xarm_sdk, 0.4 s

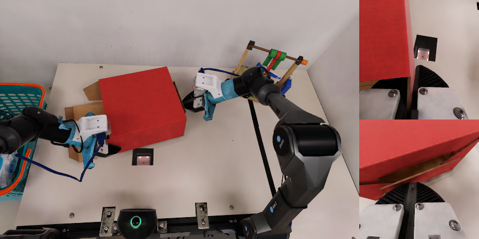R 400 -111 82, 13 70 -71, 99 -15 3, 0. L 255 118 62, 5 -66 -75, -99 -12 4, 4. Camera 2 -1 711, 47 -12 -88, -5 -99 10
right.set_servo_cartesian([400.0, -111.3, 82.1, 177.2, -45.0, 83.5])
right.set_gripper_position(0)
left.set_servo_cartesian([254.6, 117.7, 62.3, 176.7, -41.4, -80.8])
left.set_gripper_position(40)

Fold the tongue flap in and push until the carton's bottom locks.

right.set_servo_cartesian([395.6, -107.2, 84.5, 178.3, -45.6, 83.5])
left.set_servo_cartesian([254.6, 117.7, 62.3, 176.7, -41.4, -80.7])
left.set_gripper_position(0)
